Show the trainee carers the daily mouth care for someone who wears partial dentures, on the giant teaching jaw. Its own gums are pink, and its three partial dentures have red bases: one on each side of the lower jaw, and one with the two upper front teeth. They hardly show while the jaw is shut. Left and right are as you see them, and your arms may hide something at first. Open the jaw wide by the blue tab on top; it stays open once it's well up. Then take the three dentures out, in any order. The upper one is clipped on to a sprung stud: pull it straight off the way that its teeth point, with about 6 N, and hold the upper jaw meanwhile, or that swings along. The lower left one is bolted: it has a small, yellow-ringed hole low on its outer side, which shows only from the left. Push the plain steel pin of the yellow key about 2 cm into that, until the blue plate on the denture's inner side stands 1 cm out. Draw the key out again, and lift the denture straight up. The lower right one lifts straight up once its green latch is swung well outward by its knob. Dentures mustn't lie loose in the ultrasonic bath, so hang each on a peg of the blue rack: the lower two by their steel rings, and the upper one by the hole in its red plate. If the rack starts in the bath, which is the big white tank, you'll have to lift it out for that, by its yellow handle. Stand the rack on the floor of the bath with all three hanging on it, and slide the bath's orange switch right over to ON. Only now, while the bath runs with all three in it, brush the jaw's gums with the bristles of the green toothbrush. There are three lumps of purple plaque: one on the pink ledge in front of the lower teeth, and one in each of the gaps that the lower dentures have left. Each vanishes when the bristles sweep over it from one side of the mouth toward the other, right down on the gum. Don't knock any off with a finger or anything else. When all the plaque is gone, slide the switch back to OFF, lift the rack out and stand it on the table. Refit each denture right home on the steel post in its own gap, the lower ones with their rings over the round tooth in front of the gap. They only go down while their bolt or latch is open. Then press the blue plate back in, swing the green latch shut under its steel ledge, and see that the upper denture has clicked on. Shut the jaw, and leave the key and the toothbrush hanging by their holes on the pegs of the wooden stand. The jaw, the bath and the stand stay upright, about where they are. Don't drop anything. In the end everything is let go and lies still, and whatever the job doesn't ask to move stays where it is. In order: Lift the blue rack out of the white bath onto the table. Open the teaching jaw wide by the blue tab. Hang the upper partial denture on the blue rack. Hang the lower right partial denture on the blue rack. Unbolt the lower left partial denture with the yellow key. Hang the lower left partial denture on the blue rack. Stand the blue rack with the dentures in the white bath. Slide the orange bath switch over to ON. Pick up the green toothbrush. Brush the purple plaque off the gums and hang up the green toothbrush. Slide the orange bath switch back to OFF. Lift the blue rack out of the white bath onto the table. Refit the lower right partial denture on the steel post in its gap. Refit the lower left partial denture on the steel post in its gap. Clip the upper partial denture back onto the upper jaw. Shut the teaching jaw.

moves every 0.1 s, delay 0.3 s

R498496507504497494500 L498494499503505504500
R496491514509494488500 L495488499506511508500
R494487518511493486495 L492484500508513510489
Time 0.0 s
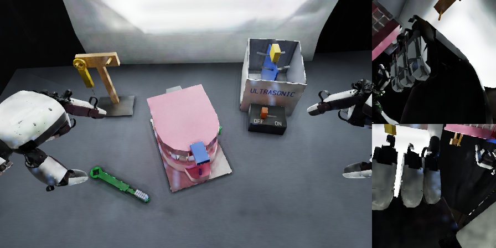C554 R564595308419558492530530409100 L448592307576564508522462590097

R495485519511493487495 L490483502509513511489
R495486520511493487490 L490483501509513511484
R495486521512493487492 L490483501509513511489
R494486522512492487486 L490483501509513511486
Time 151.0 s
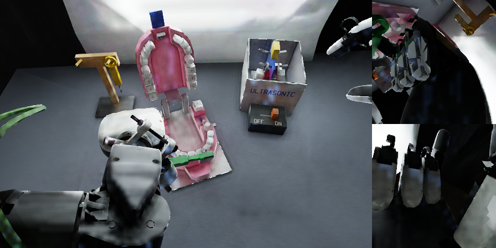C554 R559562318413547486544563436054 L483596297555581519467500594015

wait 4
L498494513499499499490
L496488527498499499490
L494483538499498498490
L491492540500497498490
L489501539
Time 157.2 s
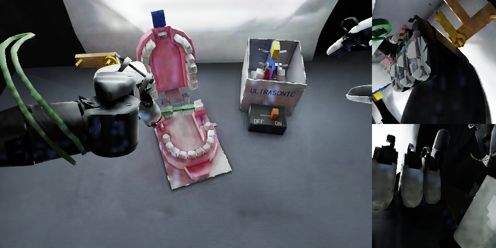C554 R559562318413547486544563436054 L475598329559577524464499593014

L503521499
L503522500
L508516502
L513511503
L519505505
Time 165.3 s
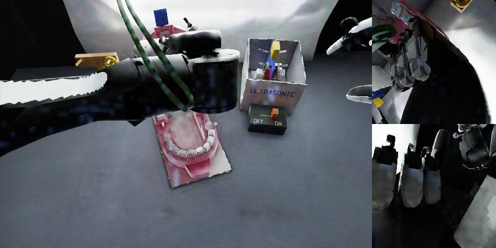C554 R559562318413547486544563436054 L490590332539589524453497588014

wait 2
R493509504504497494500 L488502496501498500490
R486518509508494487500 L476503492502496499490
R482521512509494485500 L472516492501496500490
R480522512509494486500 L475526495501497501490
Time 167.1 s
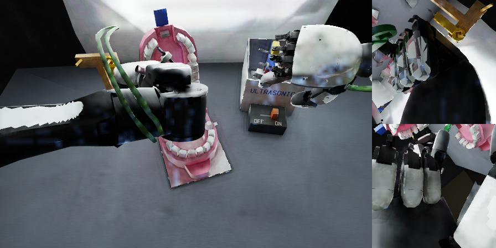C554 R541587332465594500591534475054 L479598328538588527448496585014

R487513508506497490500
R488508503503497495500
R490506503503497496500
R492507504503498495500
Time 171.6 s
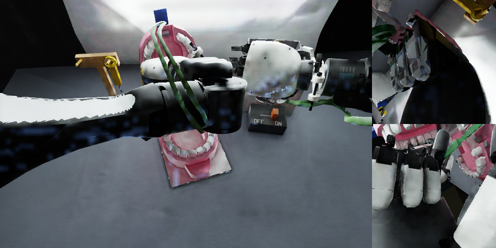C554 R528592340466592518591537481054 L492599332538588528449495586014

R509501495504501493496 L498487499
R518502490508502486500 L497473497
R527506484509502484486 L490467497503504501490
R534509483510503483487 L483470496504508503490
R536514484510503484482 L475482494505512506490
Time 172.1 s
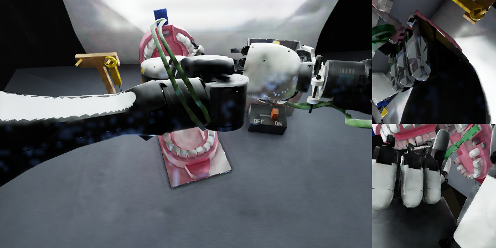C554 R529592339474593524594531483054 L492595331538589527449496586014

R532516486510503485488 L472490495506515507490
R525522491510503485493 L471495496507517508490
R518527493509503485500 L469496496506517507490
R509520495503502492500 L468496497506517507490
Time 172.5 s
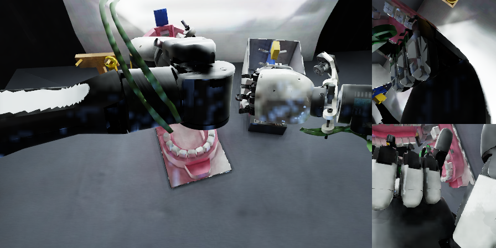C554 R540596334493591540598514485037 L487587330537589527461488592014

R499512494 L467495498507516508490
R496502498 L466495499508516508490
R498500499 L468494499508516508490
L468494499508516509490
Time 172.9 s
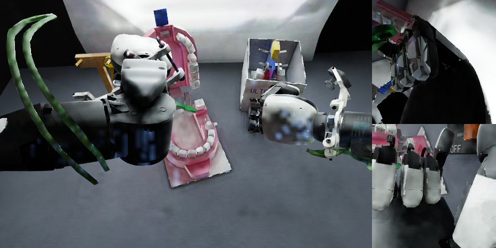C554 R547603333509586550598500482033 L476585328534590526490476597014

L468494499508516509490
L469495499507516510490
L469496499506515511490
L469497500506515512490
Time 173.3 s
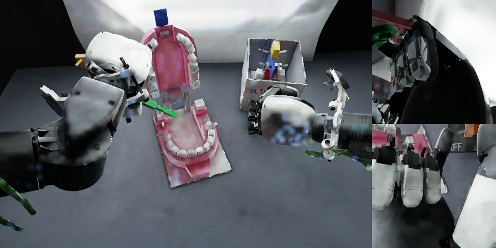C554 R547603333509586550598500482033 L468583328533590529513466593014

L470498501506515514490
L469500504506514515490
L469500506506514515490
L471501508506515515490
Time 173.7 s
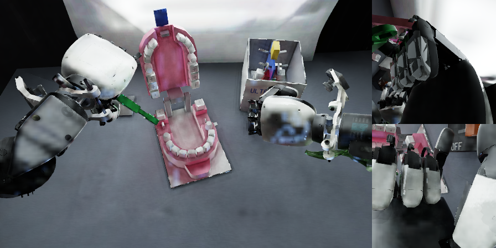C554 R547603332509586550598500482033 L460582327528592529541462583014

L472501510506515515490
L475502512506515514490
L477502514507515513490
L480503515507516513490
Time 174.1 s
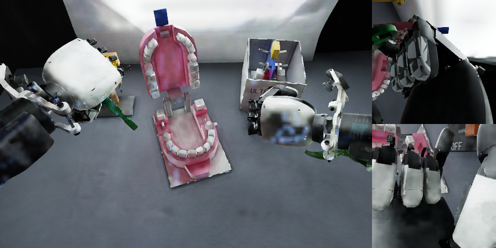C554 R547603332509586550598500482033 L452583329520593530561464570014

L484504514506516512490
L486506514506517511490
L487506514505517510490
L492505510503510506490
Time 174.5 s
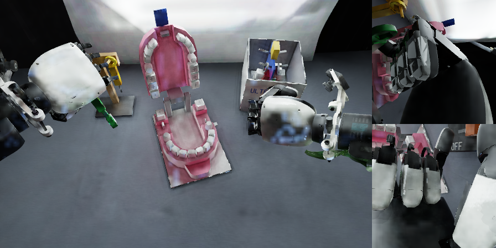C554 R547603332509586550598500482033 L445584334512593534580471552014

L493504509504509505490
L495504507503512505490
L494505508503511505490
L495503506502506503490
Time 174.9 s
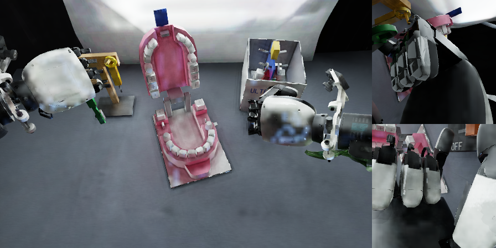C554 R547603332509586550598500482033 L441586338509592537592478533014

L496503505502505503490
L497502505502507503490
L496502506502509503490
L495502507503509504490
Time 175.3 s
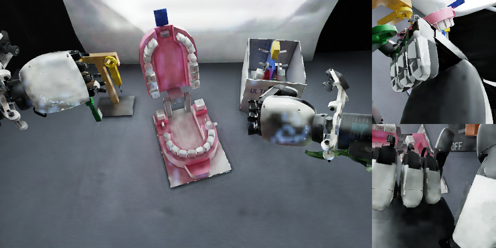C554 R547603332509586550598500482033 L439587341508592539596482521014

L496502505503506503490
L499502502501503501490
hold
hold
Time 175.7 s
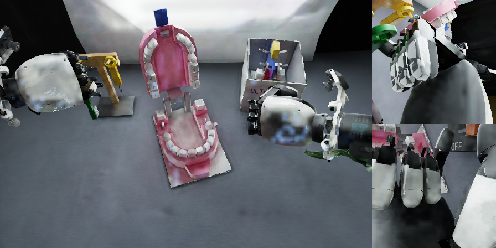C554 R547603332509586550598500482033 L437587343508591541598486511014

hold
hold
L499502504500499501490
L498503507499498502490
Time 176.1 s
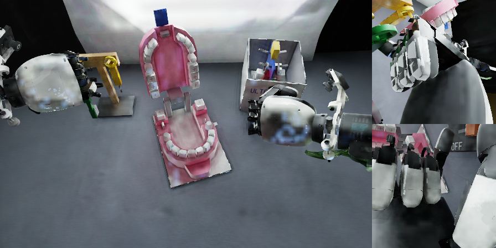C554 R547603332509586550598500482033 L437588343509591541599486509014

L499503508
L500502508
L500502508
L501502507
L502502508
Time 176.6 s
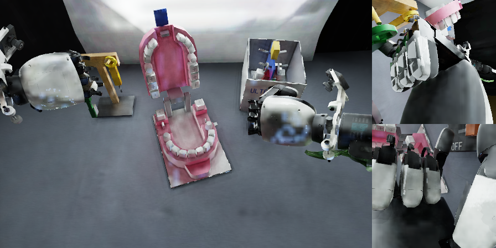C554 R547603332509586550598500482033 L436589345507591540599488511014

L502503508
L501503508
L501502505
L501503505
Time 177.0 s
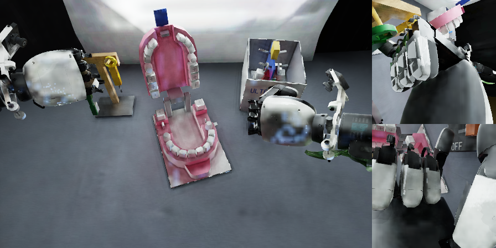C554 R547603332509586550598500482033 L436590348506591540599488511014

L501504505
L501504505
L502503503
L502501501
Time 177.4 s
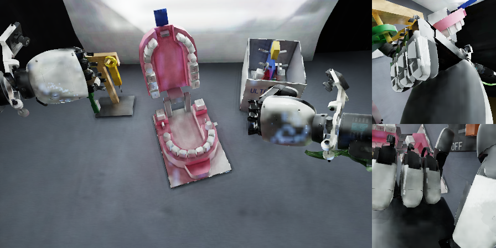C554 R547603332509586550598500482033 L436591350506591541599488511014

hold
hold
hold
L500500500500499500515
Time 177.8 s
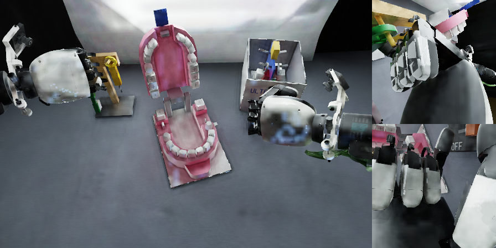C554 R547603332509586550598500482033 L436591351506591540599488511014

L500500500500499500515
L500500500500500500512
L500500500500500500507
L500500500500500500506
L499500500500500500505
hold
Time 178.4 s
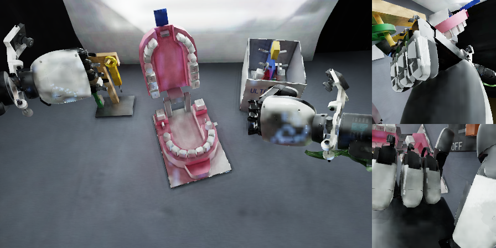C554 R547603332509586550598500482033 L437592351506591540599488511019

hold
hold
hold
hold
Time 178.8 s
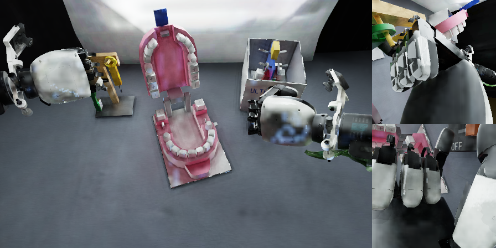C554 R547603332509586550598500482033 L436591351506591541599488511020

hold
hold
hold
hold
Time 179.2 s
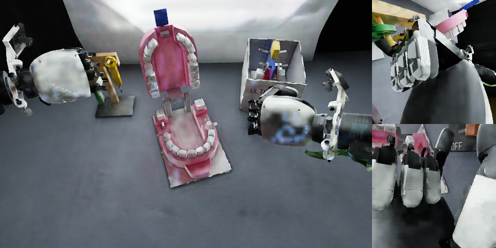C554 R547603332509586550598500482033 L436591351506591541599488511020

hold
hold
hold
hold
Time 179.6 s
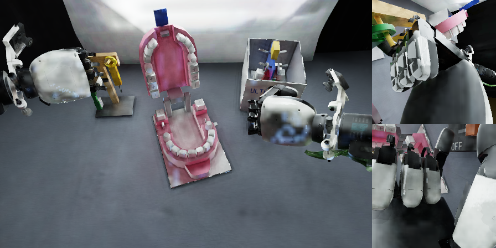C554 R547603332509586550598500482033 L436591351506591541599488511020

hold
hold
hold
hold
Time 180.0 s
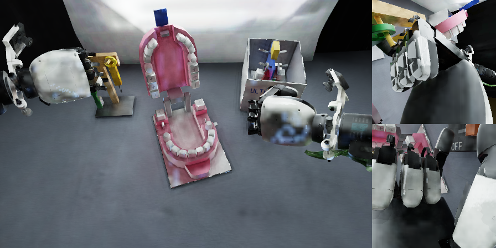C554 R547603332509586550598500482033 L436591351506591541599488511020

hold
hold
hold
hold
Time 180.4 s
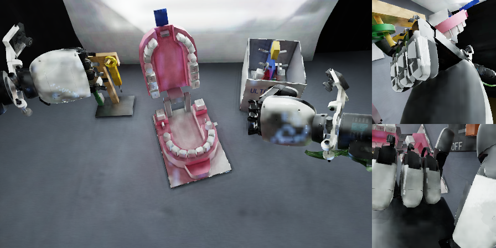C554 R547603332509586550598500482033 L436591351506591541599488511020

hold
hold
hold
hold
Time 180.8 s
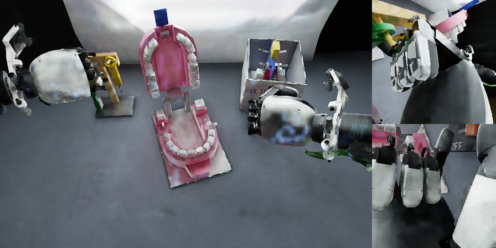C554 R547603332509586550598500482033 L436591351506591541599488511020

hold
hold
hold
hold
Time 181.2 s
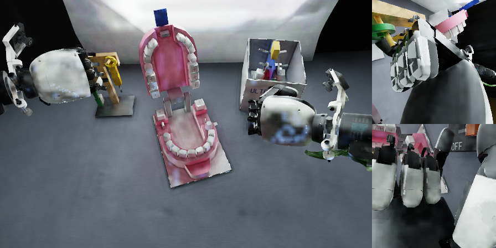C554 R547603332509586550598500482033 L436591351506591541599488511021

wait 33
R500507504
R500515507
R500517508
R501517507
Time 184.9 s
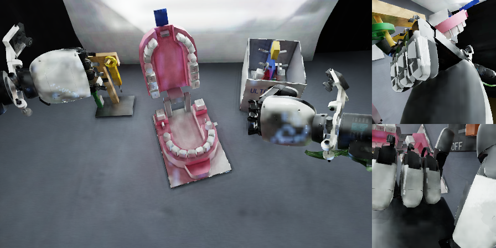C554 R546604333508586550598501483033 L436591351506591541599488511021

R500510505500500500469
R500505502500500500469
R500502500500499500483
R501501500500500500492
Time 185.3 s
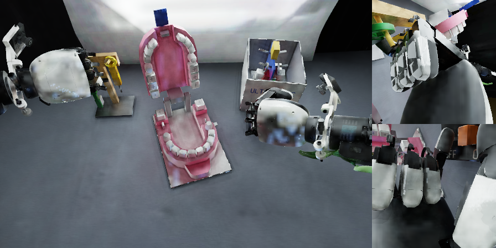C554 R547609335509586550598500482019 L436591351506591541599488511021

R501501500500500499492
R500501500500500499492
R496501501
R491501502
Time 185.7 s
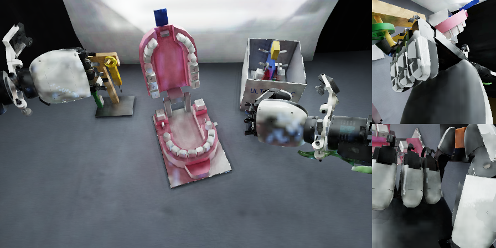C554 R546609336508586550598501483012 L436591351506591541599488511021

R489501502
R489501501
R491501501
R492501501
R491501501
R491501501
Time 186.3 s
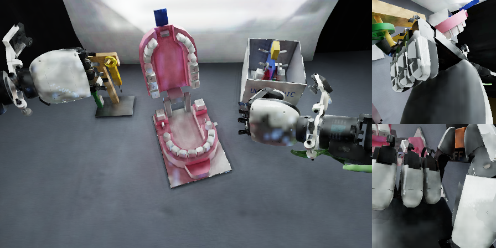C554 R543609336508586550598500483012 L436591351506591541599488511021

R493501501
R495501501500500500522
R496501501500500500522
R496501500500500500515
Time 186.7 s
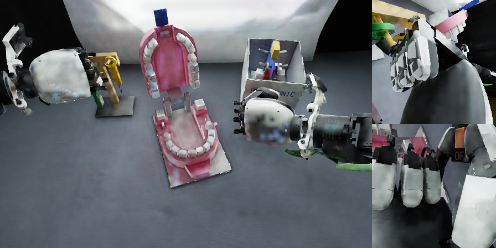C554 R541609337509586550598500482012 L436591351506591541599488511021

R498500500500500500510
R500500500500500500507
R500500501500500500506
R501500500500500500506
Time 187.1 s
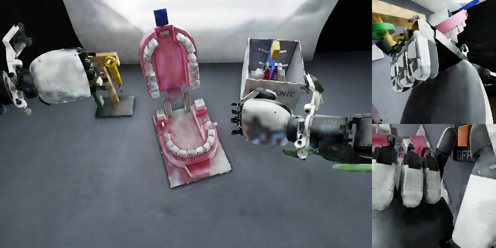C554 R540609337508586550599500483022 L436591351506591541599488511021

R501500500500500500505
R501500500500500500505
R500500501500500500505
hold
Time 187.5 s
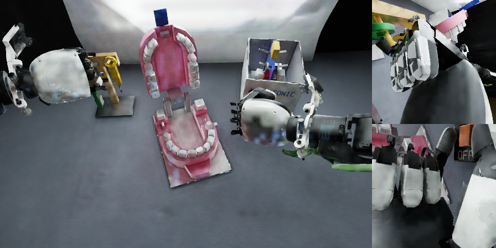C554 R539609337508586550599500483024 L436591351506591541599488511021

hold
R500487493 L500488494
R499474486 L499476489
R502463491503501498500 L498474480497499497507
R507459500506501497500 L495478474494497495507
R511461504507502496500 L496482472493497494506
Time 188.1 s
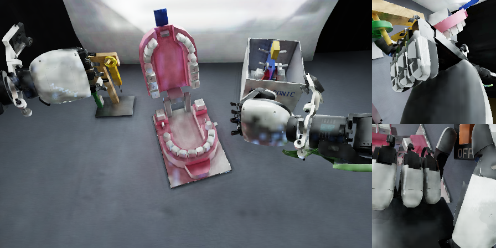C554 R539606334509587549599499483024 L438589348507591540599488510021

R512465513506502498500 L498485471492497494516
R509469520505501500500 L499486470491497494515
R508469526507500499500 L499487470492497494512
R511477532506500500500 L499486471492497494519
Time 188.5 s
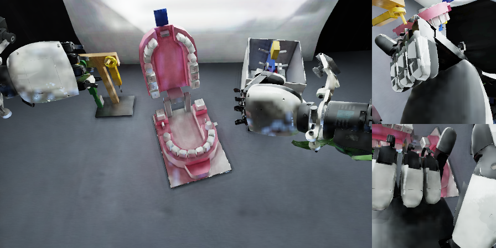C554 R541592335512583554598498481024 L438582338514594531597480515026

R512483537505500500500 L499486470491497493517
R512487538505499500500 L500486470492497493513
R507492538505498500500 L500487470492497494517
R504498536504497500500 L501488471492497494514
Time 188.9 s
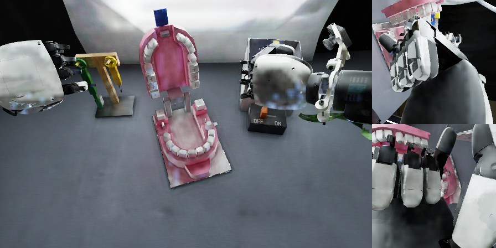C554 R545584347513580559598499480024 L439578327523595519594473522041

R502501532503497500500 L501488475493497494511
R500501524502497500500 L500491481494498496508
R496500512 L500492484495499497506
R495500503 L500493485496499497505
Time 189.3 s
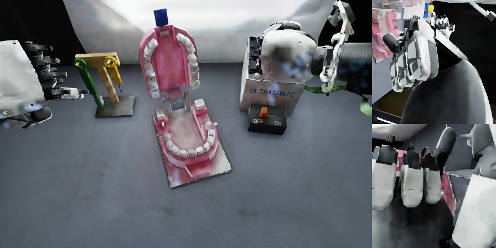C554 R550582361512577563598500481024 L440574316531595510590468529051

R495500500 L500493486496499497505
R497499499 L500495488497499497500
R498499500 L500495491498499498500
L501497492497499499500
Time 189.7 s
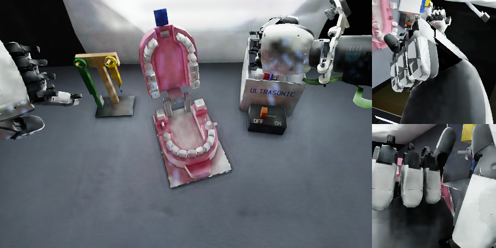C554 R549583364511576564598500483024 L440572310535593504588465532053

L501496493498499499500
L500496493498499498500
L500497492498499498500
L500498495
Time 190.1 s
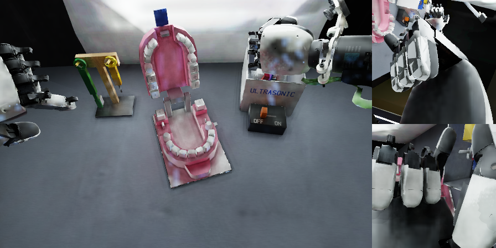C554 R549583364511576564599500483024 L441571307538593501587464534054

L501499498
hold
hold
hold
